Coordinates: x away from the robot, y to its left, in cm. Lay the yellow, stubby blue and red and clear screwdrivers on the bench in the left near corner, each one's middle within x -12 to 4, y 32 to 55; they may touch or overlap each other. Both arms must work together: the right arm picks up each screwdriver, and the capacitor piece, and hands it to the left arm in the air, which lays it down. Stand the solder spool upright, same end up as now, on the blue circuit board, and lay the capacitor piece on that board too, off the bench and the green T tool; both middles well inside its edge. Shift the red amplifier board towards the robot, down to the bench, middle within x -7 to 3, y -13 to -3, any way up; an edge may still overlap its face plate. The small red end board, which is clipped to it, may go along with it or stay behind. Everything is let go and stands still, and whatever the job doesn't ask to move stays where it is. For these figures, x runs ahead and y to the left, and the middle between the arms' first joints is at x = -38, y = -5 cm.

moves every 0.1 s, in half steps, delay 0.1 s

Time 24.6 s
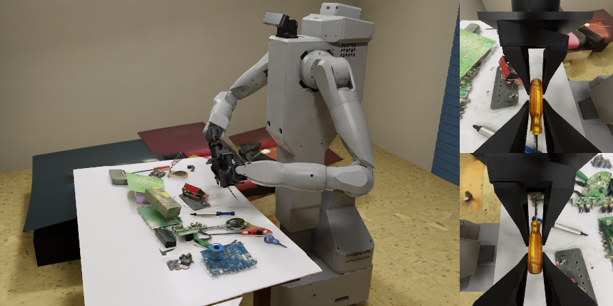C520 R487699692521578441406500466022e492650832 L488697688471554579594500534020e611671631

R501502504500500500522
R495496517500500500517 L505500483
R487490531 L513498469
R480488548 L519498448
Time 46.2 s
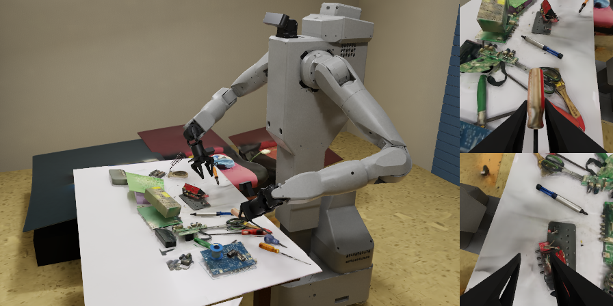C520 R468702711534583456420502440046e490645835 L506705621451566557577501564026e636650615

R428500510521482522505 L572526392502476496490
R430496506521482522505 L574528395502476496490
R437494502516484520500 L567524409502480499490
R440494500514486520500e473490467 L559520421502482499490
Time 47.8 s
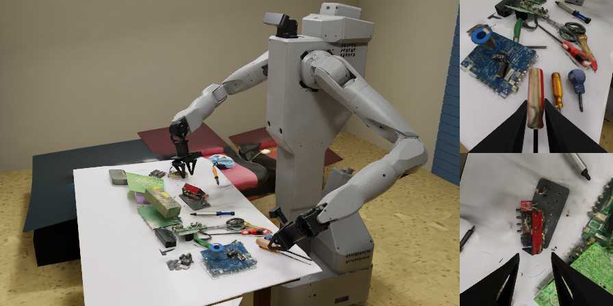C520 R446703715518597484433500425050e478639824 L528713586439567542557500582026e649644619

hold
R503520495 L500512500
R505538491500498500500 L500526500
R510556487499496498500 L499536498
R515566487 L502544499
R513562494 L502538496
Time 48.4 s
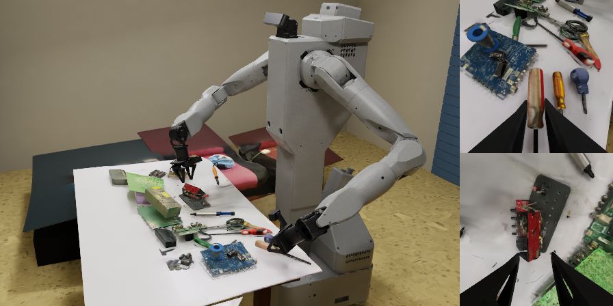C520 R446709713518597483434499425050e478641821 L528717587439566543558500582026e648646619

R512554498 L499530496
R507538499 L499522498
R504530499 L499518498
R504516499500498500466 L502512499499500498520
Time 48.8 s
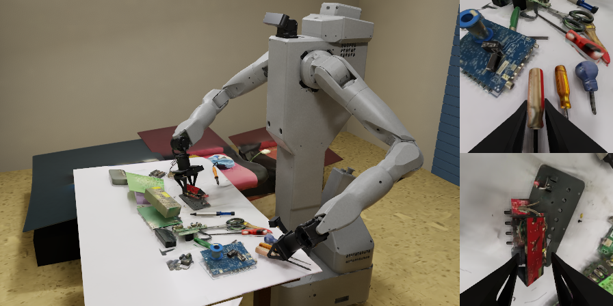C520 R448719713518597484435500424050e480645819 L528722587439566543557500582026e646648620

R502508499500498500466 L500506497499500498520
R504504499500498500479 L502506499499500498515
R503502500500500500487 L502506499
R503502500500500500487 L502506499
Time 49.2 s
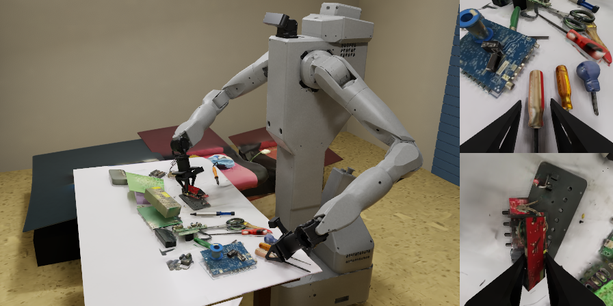C520 R447720713518597484435500424031e480645819 L528722587439566543557500582044e646648620

R503502500500500500487 L503506497
L502504499
R503482500 L506492498
R501464502 L507478496
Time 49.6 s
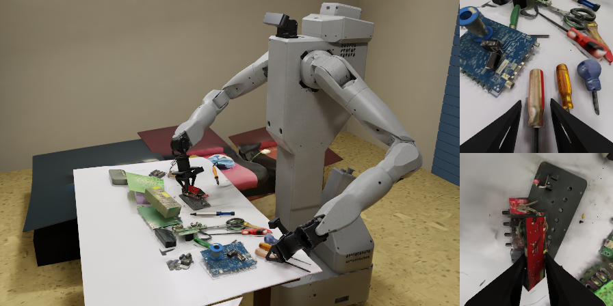C520 R448720713518597484435500424030e480645819 L528723586439567543557500582044e646648620

R510460500 L511466494
R513468503 L512458493
R534482501500504500490 L518448490503502500500
R556494498499506498490 L522440489
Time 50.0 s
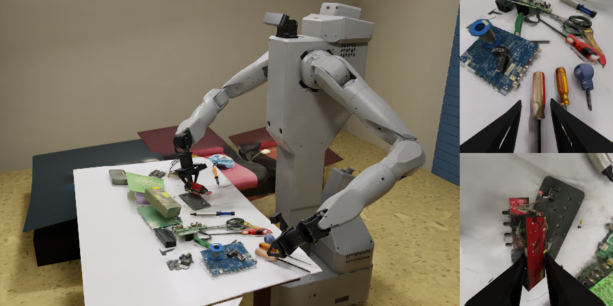C520 R451715712518597484435500424030e480644821 L529716584438566542557501582044e648646619

R586500497499506498490 L525438487505502503500
R608506502500506497490 L527440488504502505500
R612504504500506497490e539528525 L524448491504500505500
R602498505502506499490e539526522 L523454497505500503500
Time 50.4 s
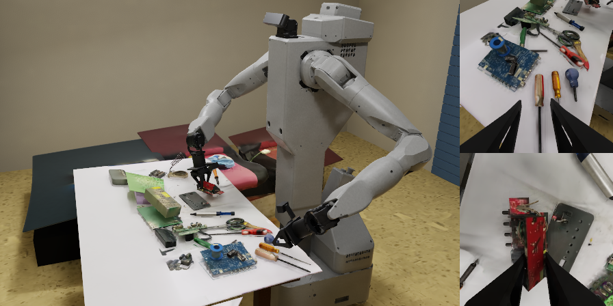C520 R468714711518597483432500427030e484646824 L533703580437564543557501582044e653641619

R581498504 L520464499
R564496502499504498490 L517472499504500502500e509516524
R527494501 L511486501e502520522
R505496503 L505500503
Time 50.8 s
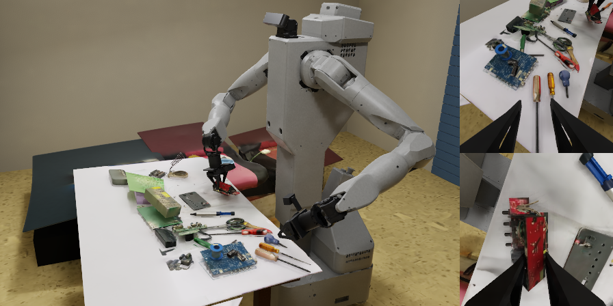C520 R484715711518597483430501428030e490650827 L537696579436562545558500582044e656640620

R495496504
R493496504
R494498502
hold
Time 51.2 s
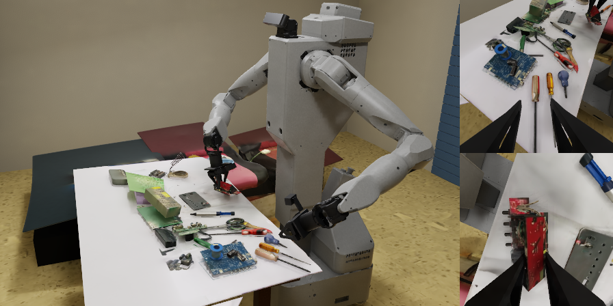C520 R484715712518597483430500429030e490651828 L538696580435561546557500582044e656642622

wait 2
R500520500
R500540500
R500542500
R509534498
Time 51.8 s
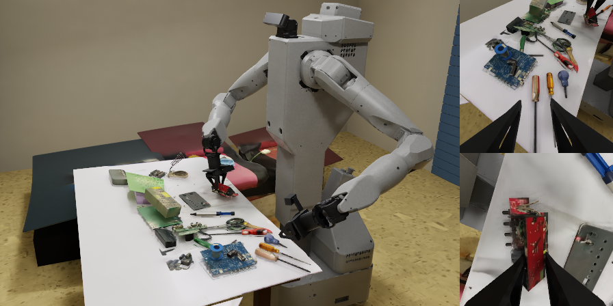C520 R481718712516597482428499430030e491651828 L538696580435561546557500582044e656642622

R512518496500498497523
R508508494499498498523
R506504495500498500518
R504504499
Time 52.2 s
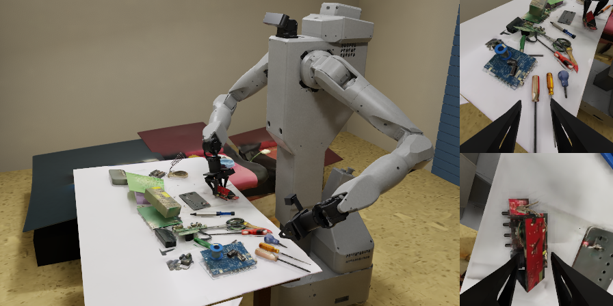C520 R482721712517597483429500430050e491652827 L538696580435561546557500582044e656642622

R502478499
R501454502
R495434507499500498500
R480426511496500498500
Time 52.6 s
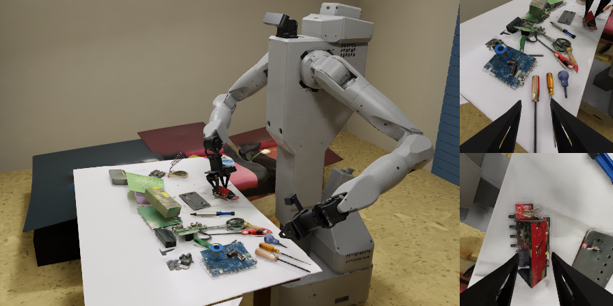C520 R484717712519597483430501429052e491651828 L538696580435561546557500582044e656642622

R468432524493502495500
R465442533491502492500
R469454535492500494500
R475462533495498494500
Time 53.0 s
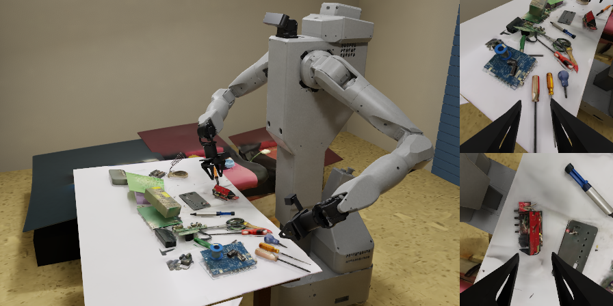C520 R478703715522595477429500430052e489646833 L538696580435561546557500582044e656642622

R490478519e507494518
R501494507e507504505
R507502499
R512504498
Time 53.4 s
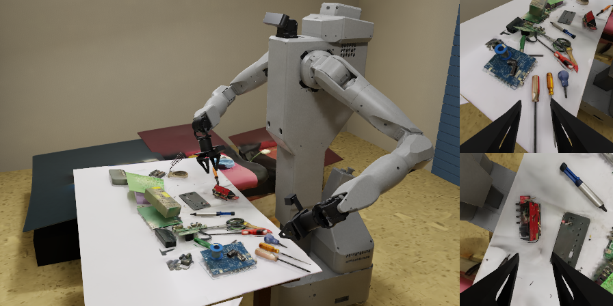C520 R475699719524594476429500430052e489643837 L538696580435561546557500582044e656642622

R507502499
R504502499
R503500497
hold
hold
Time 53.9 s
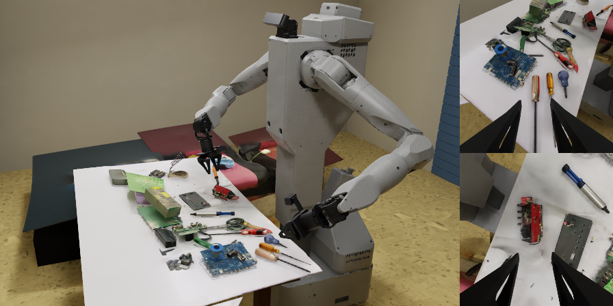C520 R476699719524594476429500429052e490644837 L538696580435561546557500582044e656642622

hold
hold
hold
hold
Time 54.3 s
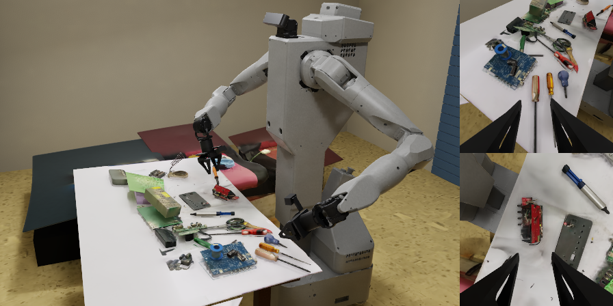C520 R476699718524594476429500429052e490644837 L538696580435561546557500582044e656642622

hold
hold
hold
hold
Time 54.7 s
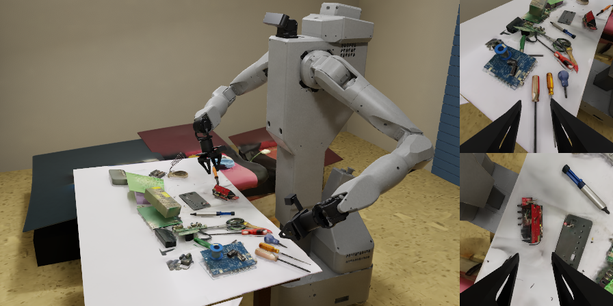C520 R476699718524594476429500429052e490644837 L538696580435561546557500582044e656642622

hold
hold
hold
hold
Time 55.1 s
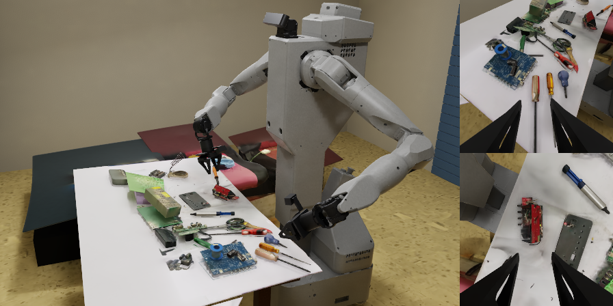C520 R476699719524594476429500429052e490644837 L538696580435561546557500582044e656642622

done
